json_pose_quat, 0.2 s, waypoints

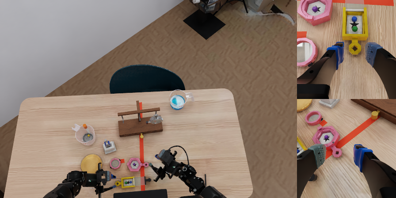R 247 -55 87, 47 70 -53, 76 -63 -16, 43. L 171 136 45, 3 -79 -61, -100 -4 0, 33. Camera -29 -26 1299, 44 -2 -90, -6 -100 -1
{"right": {"position": [0.247, -0.055, 0.087], "rotation": [0.267, -0.807, -0.337, -0.405], "gripper": 0.043}, "left": {"position": [0.171, 0.136, 0.045], "rotation": [0.305, 0.647, -0.622, 0.319], "gripper": 0.033}}

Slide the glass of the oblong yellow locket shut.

{"right": {"position": [0.230, -0.052, 0.084], "rotation": [0.252, -0.793, -0.414, -0.369], "gripper": 0.038}, "left": {"position": [0.171, 0.137, 0.045], "gripper": 0.034}}
